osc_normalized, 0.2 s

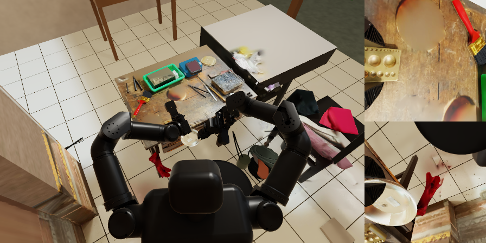R 456 -79 11, 1 54 -84, 1 84 54, 6. L 540 80 18, 55 25 -80, 43 -90 0, 53. Camera -137 38 1029, 57 -2 -82, -5 -100 -1

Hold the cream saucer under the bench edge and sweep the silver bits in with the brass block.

[0.021, -0.020, 0.057, 0.019, 0.009, -0.024, 1.00, -0.004, 0.033, 0.001, 0.000, 0.000, 0.000, 0.73]
